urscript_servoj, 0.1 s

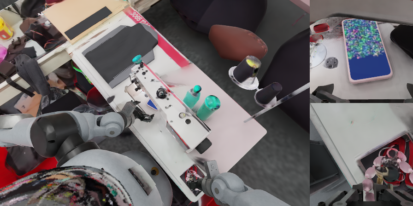R joints 45 60 -127 125 109 -25 6, 213 -144 123, -18 18 -97, 81 -52 -25, 15. L joints 114 -52 -23 -135 -52 27 -46, 303 266 117, 67 8 -74, 13 -99 0, 102. Camera 118 -10 1069, 23 27 -94, 76 -65 0
servoj([0.7830, 1.0496, -2.2231, 2.1765, 1.9105, -0.4421, 0.1110]) # right
rq_move(218) # right
servoj([1.9980, -0.9115, -0.3980, -2.3477, -0.9118, 0.4684, -0.7968]) # left
rq_move(0) # left

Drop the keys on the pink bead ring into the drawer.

servoj([0.7230, 1.0301, -2.2456, 2.0890, 1.8827, -0.4076, 0.0233]) # right
rq_move(255) # right
